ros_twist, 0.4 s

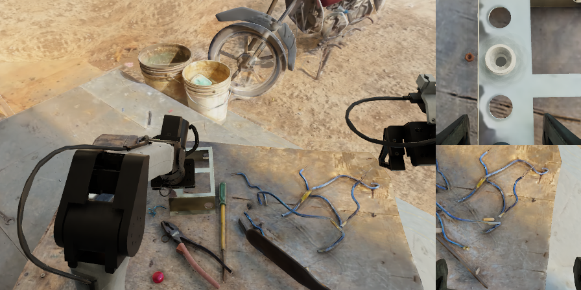R 274 -278 323, 49 0 -87, -3 -100 -2, 98. L 489 142 56, 50 0 -87, 0 -100 0, 56. Camera -117 72 737, 73 -5 -68, -6 -100 0

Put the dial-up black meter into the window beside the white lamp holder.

right_twist: {linear: {x: 0.000, y: 0.000, z: 0.000}, angular: {x: 0.00, y: 0.00, z: 0.00}}
right_gripper: {position: 0.098}
left_twist: {linear: {x: -0.013, y: 0.090, z: 0.100}, angular: {x: -0.20, y: -0.15, z: -0.19}}
left_gripper: {position: 0.068}
